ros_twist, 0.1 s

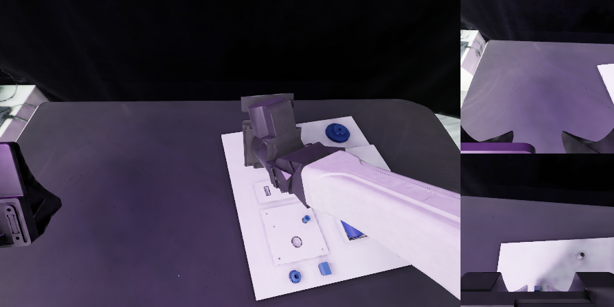R 509 -86 34, 77 5 -64, 6 -100 -1, 29. L 332 256 214, 74 2 -68, 1 -100 -2, 73. Camera 215 6 491, 55 -5 -84, -8 -100 1

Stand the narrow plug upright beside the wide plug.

right_twist: {linear: {x: 0.004, y: 0.001, z: 0.001}, angular: {x: 0.00, y: 0.00, z: 0.00}}
right_gripper: {position: 0.029}
left_twist: {linear: {x: 0.000, y: 0.000, z: 0.000}, angular: {x: 0.00, y: 0.00, z: 0.00}}
left_gripper: {position: 0.074}
